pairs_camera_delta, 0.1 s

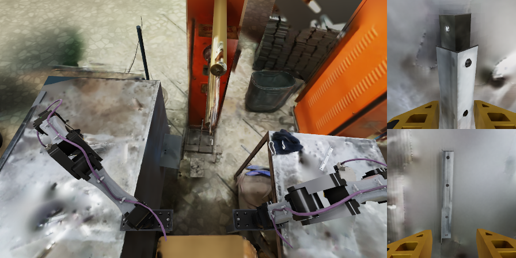R 538 248 777, 2 34 94, 99 11 -6, 35. L -532 91 952, 1 50 86, -18 -85 50, 26. Camera 921, 1 -49 -87

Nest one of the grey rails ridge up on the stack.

R: position x=-3 y=+0 z=+0 rotation rx=+0.2 ry=-0.6 rz=+0.5 grip=+1 | L: position x=+1 y=-2 z=-1 rotation rx=+0.4 ry=+0.1 rz=+0.2 grip=-26
